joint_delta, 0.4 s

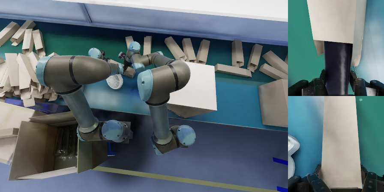R joints 112 -54 95 -139 -70 136, 539 241 30, -2 36 -93, 93 -34 -15, 69. L joints 96 -61 117 -176 -81 -62, 615 461 46, 46 21 -86, -85 38 -36, 47. Camera -40 34 972, 34 2 -94, 7 -100 1

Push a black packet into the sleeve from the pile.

R500500500500500500499 L497498505497502496459
